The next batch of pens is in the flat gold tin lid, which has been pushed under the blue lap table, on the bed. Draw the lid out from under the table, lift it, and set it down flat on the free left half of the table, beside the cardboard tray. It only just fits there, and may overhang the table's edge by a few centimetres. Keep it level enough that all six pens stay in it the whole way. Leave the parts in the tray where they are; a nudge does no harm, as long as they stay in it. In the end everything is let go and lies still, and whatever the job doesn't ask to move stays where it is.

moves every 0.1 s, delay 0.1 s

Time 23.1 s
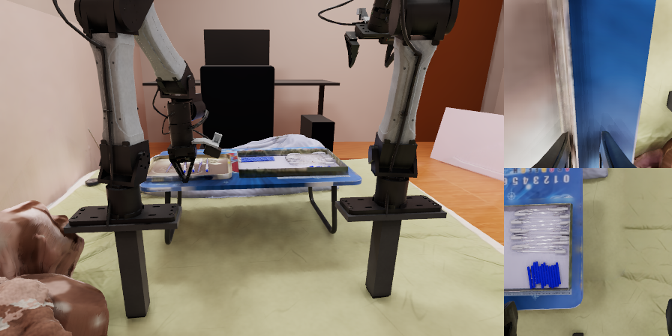C517 R577498482497589545600500507098 L455571456506600497508496400022

L490499503502500507500
L490499503502500507500
L490493503502500507505
L491487503501500506500
L494468502502500504506
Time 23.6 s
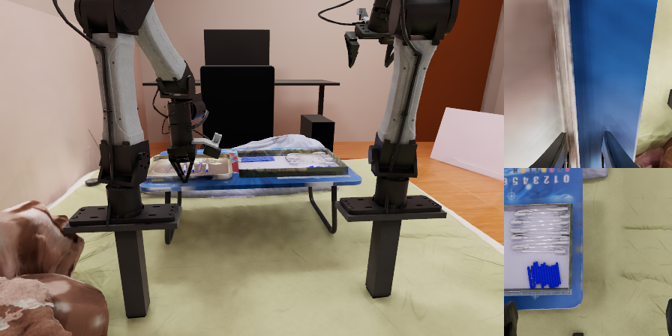C517 R577498482497589545600500507098 L453571456502600497508497400026

L496451501502500502500
L497437491503500502500
L496432477
L495443463499499503500
L494455455497499503500
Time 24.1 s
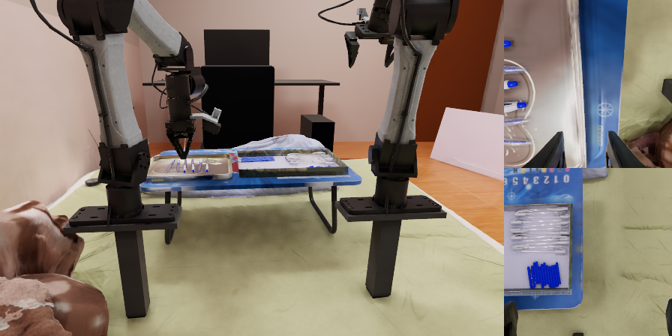C517 R577498482497589545600500507098 L454552456503600502507502400030

L493474465496498504500
L493485479497497503500
L495492493499497503500
L497493499501497502500
L498493502502498501500
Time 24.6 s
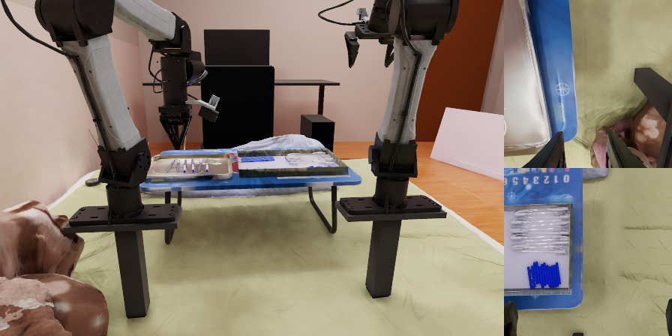C517 R577498482497589545600500507098 L453545445501600496507496400030

L498493504503498501500
L499494504503499501500
L499497502
L499498501
hold
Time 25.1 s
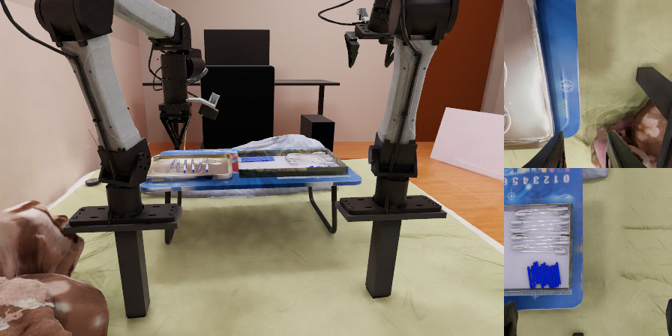C517 R577498482497589545600500507098 L453543446500600498508498400030

hold
hold
hold
hold
hold
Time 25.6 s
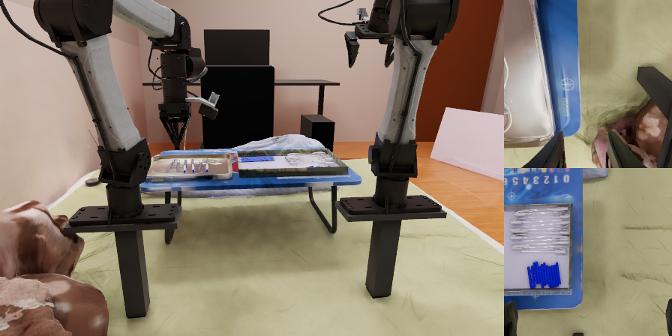C517 R577498482497589545600500507098 L453543446500600499508499400030

hold
hold
hold
hold
hold
